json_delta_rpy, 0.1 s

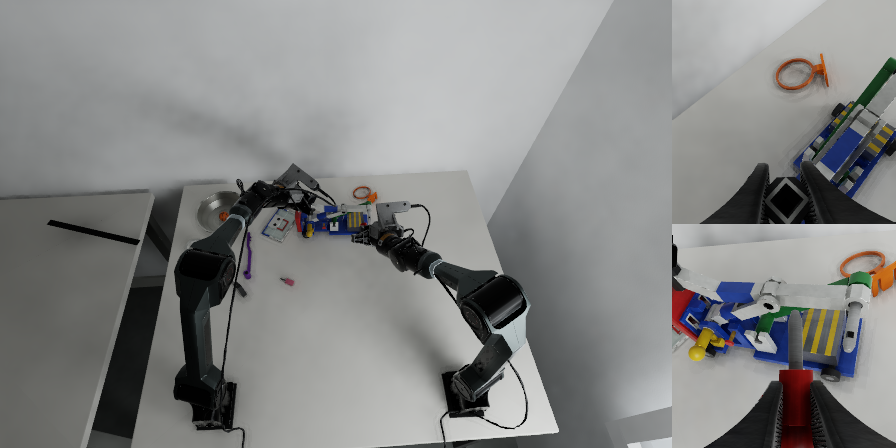R 402 -91 137, 70 35 -62, 24 -94 -24, 18. L 514 68 152, 52 -56 -64, -73 -68 0, 20. Camera -187 15 1029, 57 -2 -82, -4 -100 -1

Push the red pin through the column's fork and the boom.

{"right": {"position": {"x": 2.8, "y": 9.1, "z": -5.8}, "rotation": {"roll": 2.2, "pitch": 3.1, "yaw": -1.7}, "grip": 0.00}, "left": {"grip": 0.00}}
